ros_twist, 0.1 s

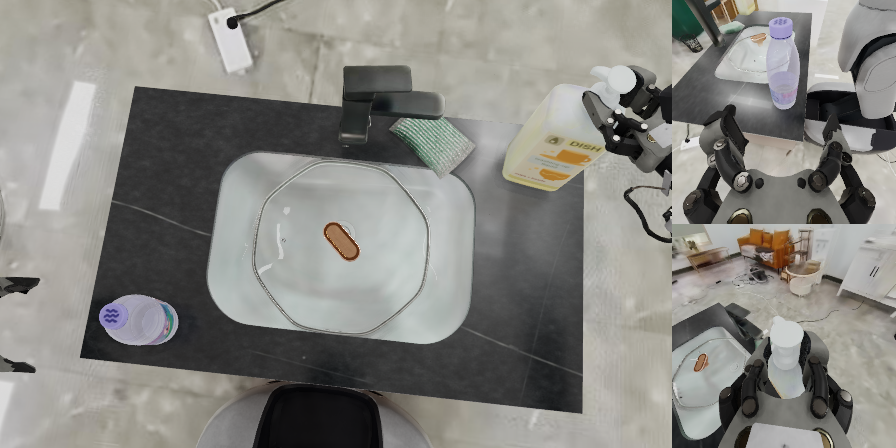R 568 -295 291, 74 64 -21, 65 -76 -1, 40. L 211 407 143, 17 -92 -34, -98 -17 -1, 106. Camera 231 -4 900, 21 2 -98, 11 -99 0

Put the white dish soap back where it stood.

right_twist: {linear: {x: 0.008, y: -0.009, z: -0.078}, angular: {x: -0.03, y: -0.01, z: -0.04}}
right_gripper: {position: 0.000}
left_twist: {linear: {x: 0.000, y: 0.000, z: 0.000}, angular: {x: 0.00, y: 0.00, z: 0.00}}
left_gripper: {position: 0.107}
